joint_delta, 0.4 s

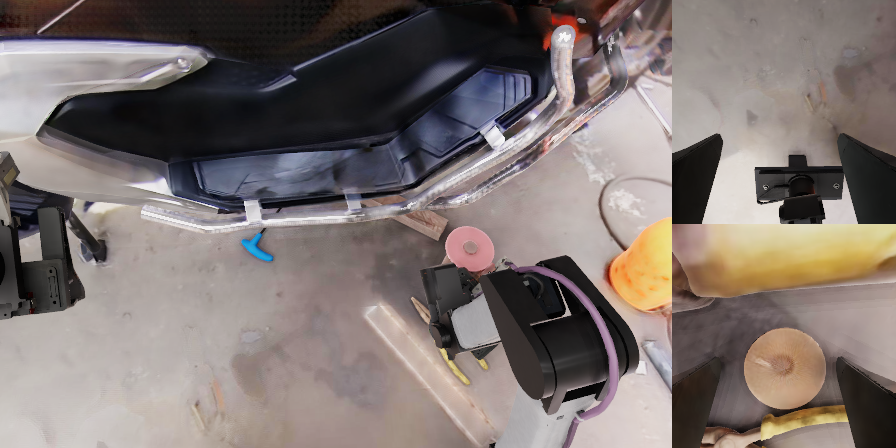R joints 5 113 29 15 40 58, 282 -309 18, 35 -61 -71, -87 -49 0, 87. L joints 11 85 111 -87 5 10, 276 291 415, 48 -1 -88, -2 -100 0, 87. Camera 54 -12 899, 47 -7 -88, -14 -99 0

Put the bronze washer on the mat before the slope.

R498499500495496499460
